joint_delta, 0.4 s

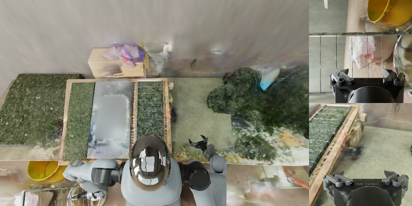R joints -119 72 71 136 20 -32 -38, 312 -329 170, 80 25 -55, 30 -95 1, 102. L joints 59 -38 85 -70 -116 -20 -78, -101 671 -165, -17 90 -39, 12 -38 -92, 88. Camera -111 -11 1305, 54 0 -84, 0 -100 0

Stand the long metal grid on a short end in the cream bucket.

L497504501485502498494501
